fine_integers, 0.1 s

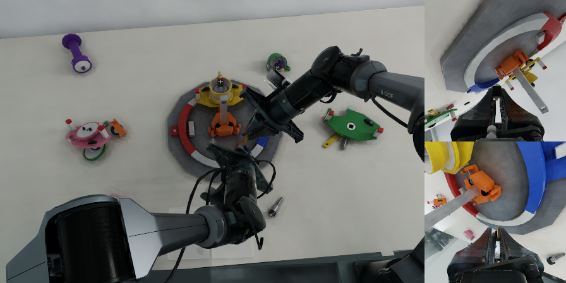R 313 -74 87, -11 62 -78, -42 -74 -53, 13. L 279 -50 71, 82 -9 -56, 44 73 52, 12. Camera 2 0 695, 43 2 -90, -4 -100 -4
31278,-7408,8665,-24421,4900,3230,1330,27923,-5026,7073,8448,20189,3252,1153

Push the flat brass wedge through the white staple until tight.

30713,-6928,7359,-24486,5023,3430,1208,27932,-5160,7144,8494,20121,3255,0
